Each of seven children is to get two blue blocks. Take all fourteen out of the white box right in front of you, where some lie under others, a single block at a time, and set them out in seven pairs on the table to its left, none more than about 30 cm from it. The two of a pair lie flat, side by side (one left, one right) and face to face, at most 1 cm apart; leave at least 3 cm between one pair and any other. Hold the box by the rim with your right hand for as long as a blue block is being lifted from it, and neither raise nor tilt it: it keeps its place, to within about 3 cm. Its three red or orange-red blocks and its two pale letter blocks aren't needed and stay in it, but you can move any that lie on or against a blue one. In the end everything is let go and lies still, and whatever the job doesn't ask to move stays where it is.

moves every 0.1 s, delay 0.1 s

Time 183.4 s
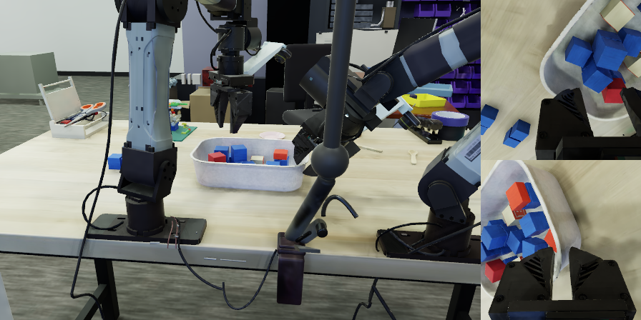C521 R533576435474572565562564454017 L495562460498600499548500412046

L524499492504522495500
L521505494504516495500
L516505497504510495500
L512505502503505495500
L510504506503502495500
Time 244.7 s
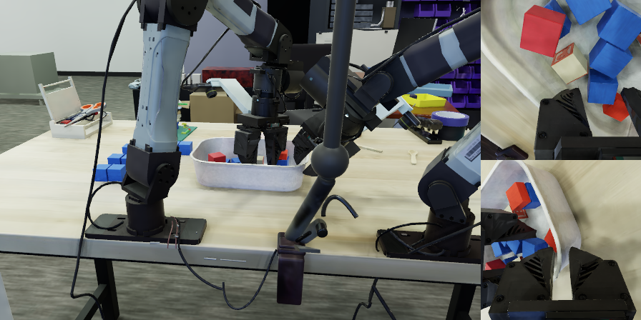C521 R533576435474572565562564454016 L511582444492599493570511571047

L501506500
L501505500
L501505500
L501505500
L501505499
L500505499
L500504499
L500504499
L500504499
L500504499
L500504499
L500504499
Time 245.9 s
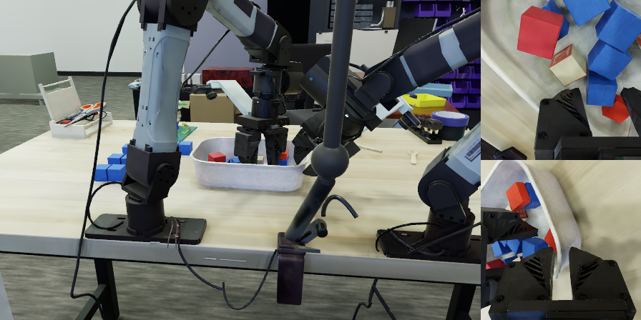C521 R533576435474572565562564454016 L511583444492599493570510571047

L500503500
hold
hold
hold
L500500500500500500470
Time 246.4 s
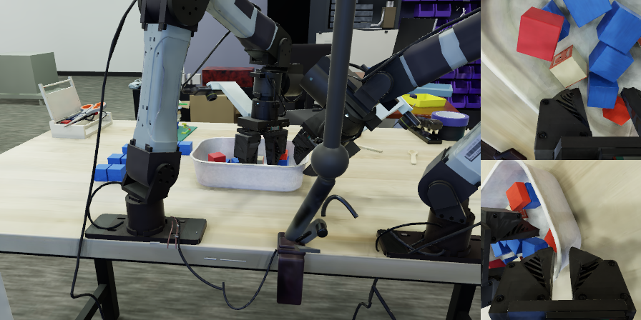C521 R533576435474572565562564454016 L511584444492599493570511571047

L500500500500500500470
L500500500500500500484
L500497500500500500488
L500497500500500500488
L500498500500500500488
L502482501501500499490
L503466503503500497490
L503450502503500497490
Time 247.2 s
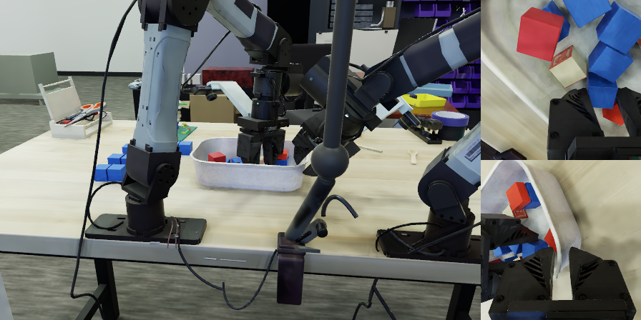C521 R533576435474572565562564454016 L511583444492599493570511571030

L501439501504500496490
L491433502503504497490
L481432504501507499490
L470448510499513502490
L461463517498517504490
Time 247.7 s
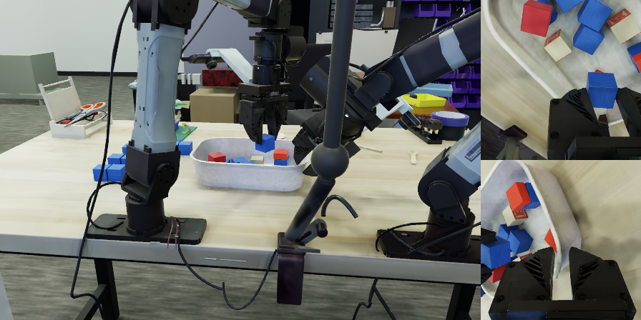C521 R533576435474572565562564454016 L512564448497600498572504569030

L460477516497519505490
L461485518497521504490
L463491521497523503490
L465495522497523503490
L466496526499523501490
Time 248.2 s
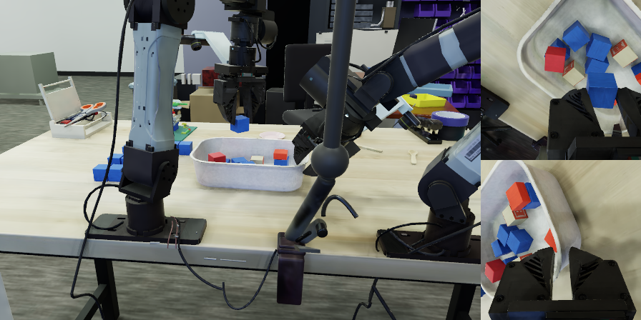C521 R533576435474572565562564454016 L498557457492600496582509556030

L467496528501524500490
L467495530503524499490
L465498528503524499490
L463502526502524499490
L464504523501524500490
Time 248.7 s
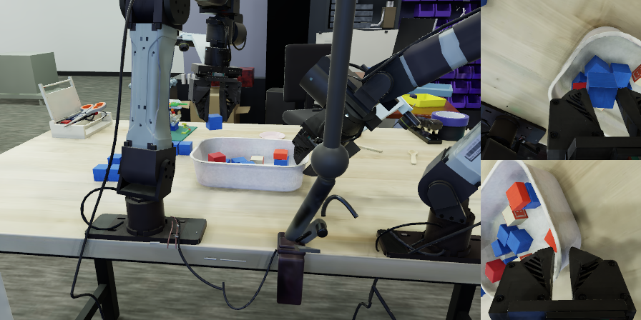C521 R533576435474572565562564454016 L483558465491599496593510536030

L462508520501524500490
L461511519501525500490
L463511517501523499490
L464514518502524499490
L465518518503524499490
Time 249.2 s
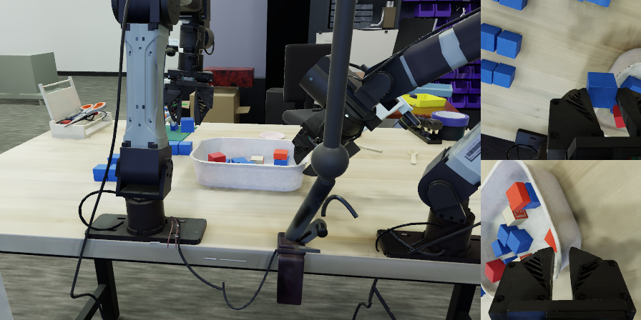C521 R533576435474572565562564454016 L467562471490599496598510515030

L471519516503523499490
L475523516503519499490
L480525516504515499490
L485523514504511499490
L490521513504508499490
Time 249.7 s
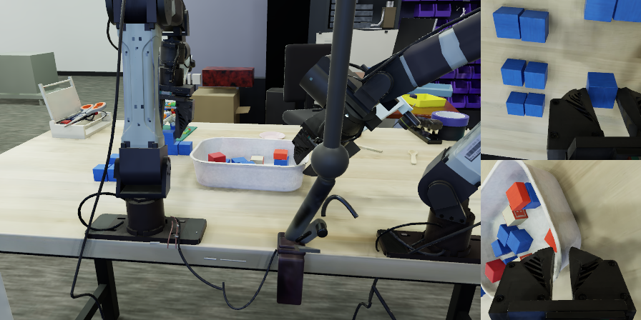C521 R533576435474572565562564454016 L455573472490599496599509495030

L494517514505506499490
L496516513505504499490
L497513511505503499490
L498510510504502499490
L499508510504502499490
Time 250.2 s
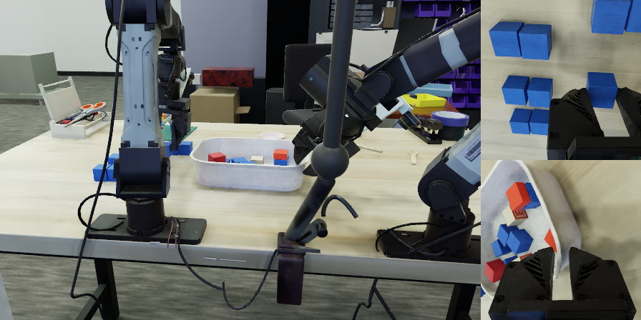C521 R533576435474572565562564454016 L454579473490600497599509491030

L499508510504501499490
L499509508503501499490
L499507507503501499490
L499506508503501499490
L499506508503501499490
